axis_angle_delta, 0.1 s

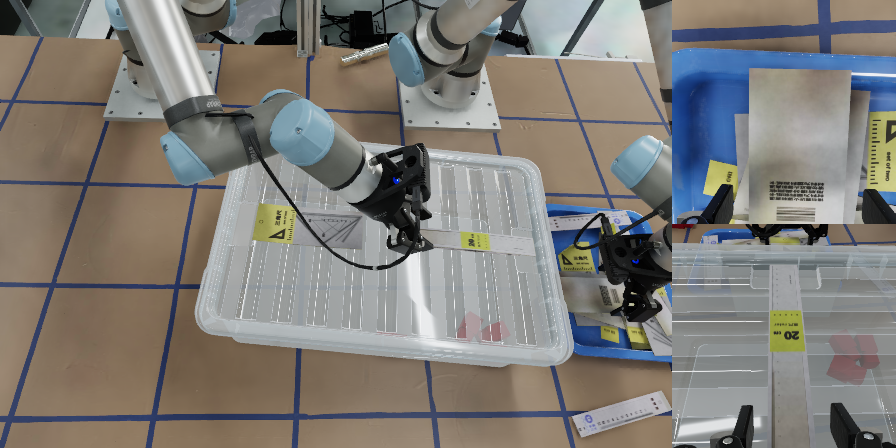R 523 203 196, 7 69 -72, 100 -9 1, 56. L 579 594 60, -1 4 -100, -100 6 1, 88. Camera 870 7 830, -49 6 -87, 2 100 6

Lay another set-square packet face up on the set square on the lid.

right position: 0.0 -0.4 2.5; gripper: 5.6
left position: 0.0 0.0 -1.5; rotation: -0.05 -0.69 0.73 0.5; gripper: 8.7
